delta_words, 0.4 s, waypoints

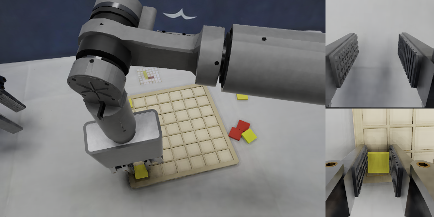R -48 489 217, 2 98 20, 98 -6 19, 23. L -288 431 291, 37 93 5, 19 -2 -98, 41. Camera 519, 0 81 58, 100 1 0

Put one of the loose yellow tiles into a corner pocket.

R left 3 down 1 near 1 tipaway 0 close 10 L right 0 tipaway 0 open 2
